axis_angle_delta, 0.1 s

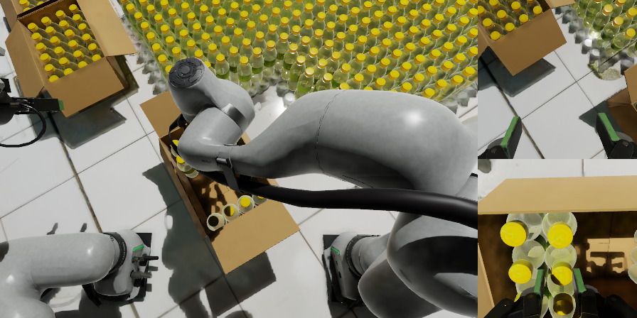R 345 71 194, 1 1 -100, -87 -50 -1, 38. L 349 446 403, 48 1 -88, 1 -100 0, 91. Camera 59 -45 929, 28 4 -96, 1 -100 -4

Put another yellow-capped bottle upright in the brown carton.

right position: 2.2 -1.4 4.3; rotation: 0.58 0.71 0.41 4.0; gripper: 4.0
